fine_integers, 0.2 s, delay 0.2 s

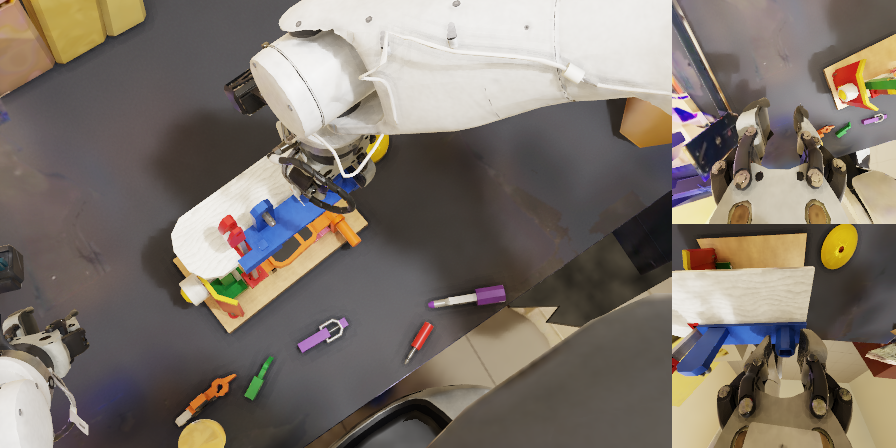R 429 -101 225, -4 1 -100, 7 -100 -2, 36. L 476 247 177, 47 -18 -87, -34 -94 1, 30. Camera 208 46 1001, 22 -15 -96, -56 -83 0
42852,-10080,22454,-31226,-1167,617,3629,47582,24723,17707,28995,-5112,7781,3036

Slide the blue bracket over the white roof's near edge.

42935,-10035,24711,-31227,-1168,606,3674,47576,24728,17705,28994,-5116,7781,3138
